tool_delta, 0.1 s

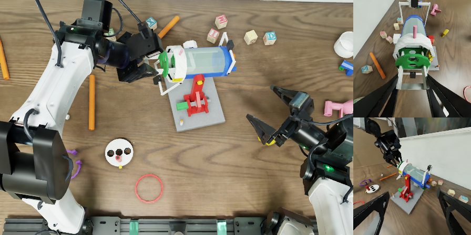R 227 636 248, -73 12 67, 67 -2 74, 92. L -39 671 367, 70 69 18, 24 1 -97, 50. Camera 856, 3 95 32, 100 -4 0

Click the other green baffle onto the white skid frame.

R500500500500500500501 L499501504499500501458
